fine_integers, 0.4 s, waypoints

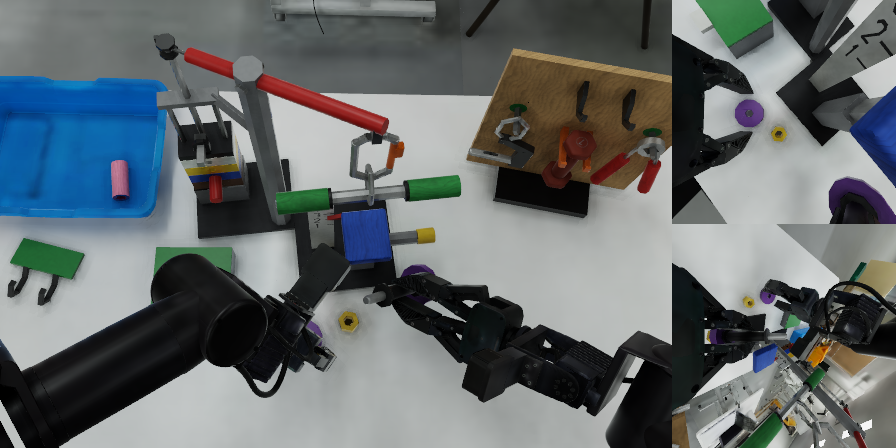R 384 -71 144, 50 76 -43, 79 -20 58, 19. L 338 70 18, 15 -10 -98, -58 -82 0, 73. Camera 171 15 1012, 33 0 -94, 1 -100 0
38427,-7123,14377,-16855,-18810,-15832,1904,33834,7028,1792,29367,-9300,2620,7313

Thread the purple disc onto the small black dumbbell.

38432,-7145,14359,-16847,-18806,-15841,388,34035,6816,1101,29375,-9283,2599,4140
